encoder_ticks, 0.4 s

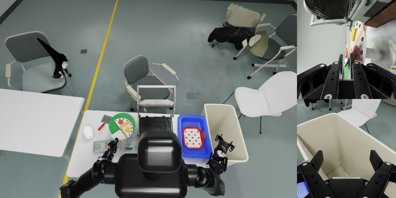R joints -2 -16 105 62 40 -6 11, 374 -610 151, 72 -54 -44, -60 -80 -1, 87. L joints 24 35 -53 -92 45 1 -42, 281 270 181, 95 -27 -14, -18 -16 -97, 16. Camera -135 25 1423, 55 2 -84, 7 -100 2
2021,1868,3238,2752,2498,1978,2179,87,2320,2449,1440,1002,2562,2060,1575,16

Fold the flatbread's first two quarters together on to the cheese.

2021,1868,3238,2752,2498,1978,2179,87,2375,2366,1417,987,2592,2132,1590,17
